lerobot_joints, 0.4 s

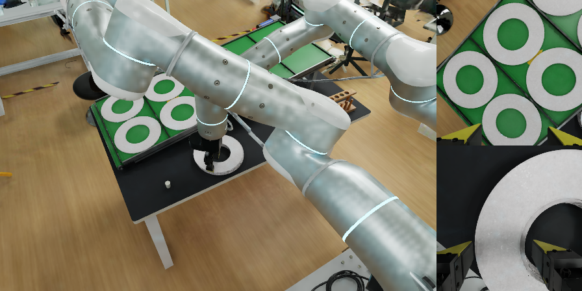R joints -116 6 3 95 -90 21 134, 535 252 43, 0 -1 -100, 71 -71 1, 63. L joints 124 65 4 70 55 6 -47, 883 383 345, 0 -1 -100, -71 -71 1, 59. Camera -86 567 958, 57 -31 -76, -49 -87 -1
{"right_j1.pos": -115.6, "right_j2.pos": 6.0, "right_j3.pos": 3.3, "right_j4.pos": 94.9, "right_j5.pos": -90.2, "right_j6.pos": 20.9, "right_j7.pos": 134.0, "right_grip.pos": 75, "left_j1.pos": 123.8, "left_j2.pos": 65.0, "left_j3.pos": 3.8, "left_j4.pos": 69.6, "left_j5.pos": 54.9, "left_j6.pos": 5.7, "left_j7.pos": -47.2, "left_grip.pos": 70}

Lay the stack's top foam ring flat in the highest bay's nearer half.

{"right_j1.pos": -115.4, "right_j2.pos": 5.9, "right_j3.pos": 3.6, "right_j4.pos": 94.8, "right_j5.pos": -90.2, "right_j6.pos": 21.0, "right_j7.pos": 134.0, "right_grip.pos": 75, "left_j1.pos": 123.8, "left_j2.pos": 65.0, "left_j3.pos": 3.8, "left_j4.pos": 69.6, "left_j5.pos": 54.9, "left_j6.pos": 5.7, "left_j7.pos": -47.2, "left_grip.pos": 70}
